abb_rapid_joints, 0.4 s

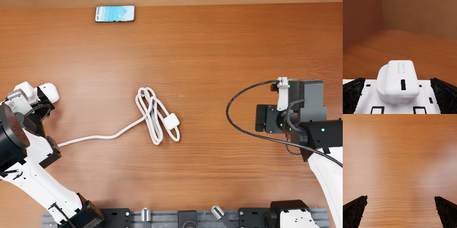R joints 4 63 49 -48 3 4, 268 -245 164, 49 -4 -87, -4 -100 2, 88. L joints 36 127 32 82 11 3, 378 500 57, 88 44 -21, 44 -90 -1, 88. Camera 20 20 873, 33 2 -94, -1 -100 -2
T_ROB_R: MoveAbsJ [3.7,63.2,49.1,-47.6,3.4,4.2], vmax, fine, tool0;
T_ROB_R: g_MoveTo 87.6;
T_ROB_L: MoveAbsJ [36.5,127.1,32.2,82.0,10.7,2.7], vmax, fine, tool0;
T_ROB_L: g_MoveTo 87.6;

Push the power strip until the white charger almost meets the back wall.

T_ROB_R: g_MoveTo 88.1;
T_ROB_L: MoveAbsJ [35.7,126.9,32.3,82.5,9.0,1.6], vmax, fine, tool0;
T_ROB_L: g_MoveTo 88.2;
